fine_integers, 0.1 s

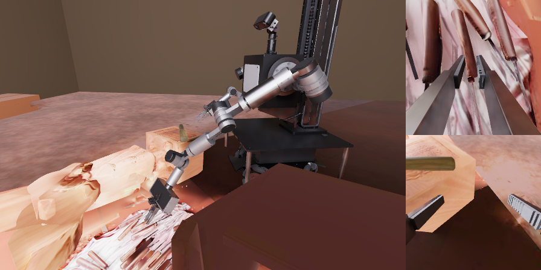R 317 -399 294, 79 0 -62, 0 -100 0, 92. L 603 268 20, 56 21 -80, 46 -88 9, 16. Camera 436 1045 702, -10 -93 -34, -99 10 0
31659,-39918,29408,-28224,72,-13758,9200,60347,26764,1987,-28298,-7423,-9578,1559

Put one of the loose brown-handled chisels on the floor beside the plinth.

31658,-39907,29407,-28221,79,-13756,9200,60357,26778,2002,-28293,-7450,-9579,752
